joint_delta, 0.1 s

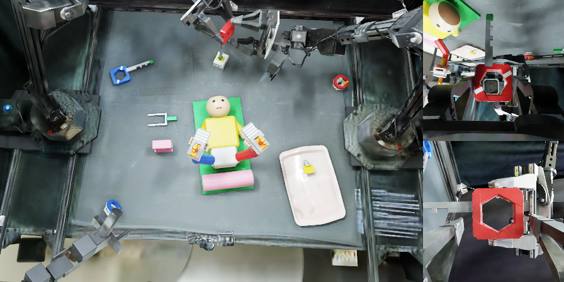R joints -44 16 38 -47 -66 -59, 221 -17 188, 1 100 4, 9 -4 100, 70. L joints 46 23 -5 -64 73 94, 220 2 191, -51 -71 -48, 84 -52 -12, 54. Camera -292 25 909, 28 0 -96, 5 -100 1

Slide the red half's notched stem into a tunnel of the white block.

R465484536477479500501 L500501500500500500459
